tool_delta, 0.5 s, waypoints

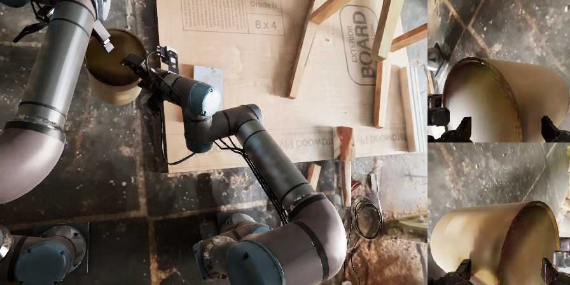R 1 885 339, -58 69 44, -54 -73 42, 88. L -87 884 408, 50 77 -40, -61 64 47, 88. Camera 1136, 27 95 15, 96 -28 0

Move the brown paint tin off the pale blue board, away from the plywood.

R522522526499500499500 L522525486501500500499
